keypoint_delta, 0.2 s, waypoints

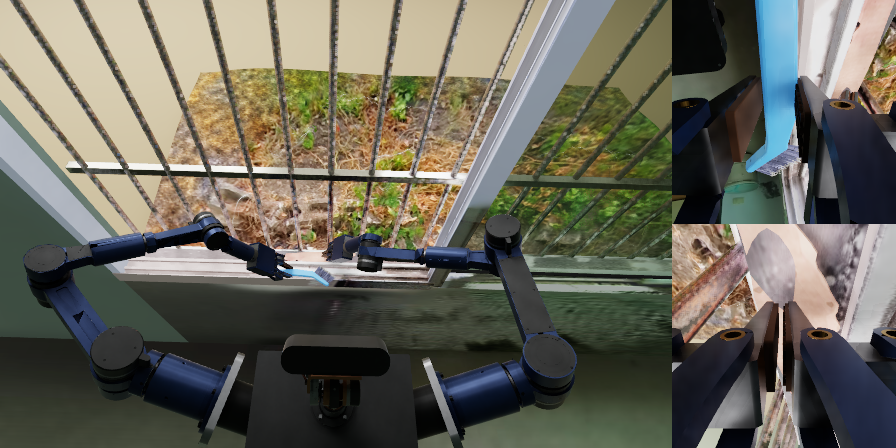R -13 1193 673, -43 85 32, -12 29 -95, 3. L -139 1107 558, 49 86 15, 1 -17 98, 21. Camera 1216, 2 83 56, 100 -2 0

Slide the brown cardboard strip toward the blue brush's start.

R516500503496501491499499500 L500499502499503490499500505
